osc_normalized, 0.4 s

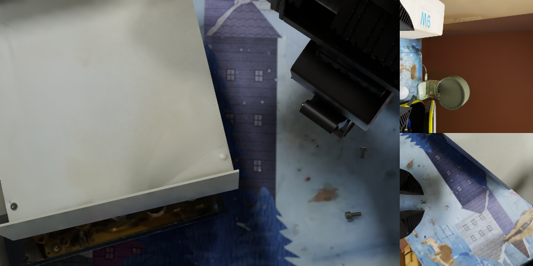R 319 -101 37, 0 -1 -100, 76 -64 1, 22. L 471 223 213, 95 -16 -28, -17 -99 0, 94. Camera 152 -18 854, 18 3 -98, -8 -100 -4

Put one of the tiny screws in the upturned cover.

[-0.001, 0.008, -0.088, 0.004, 0.003, -0.006, 0.52, 0.000, 0.000, 0.000, 0.000, 0.000, 0.000, -1.00]
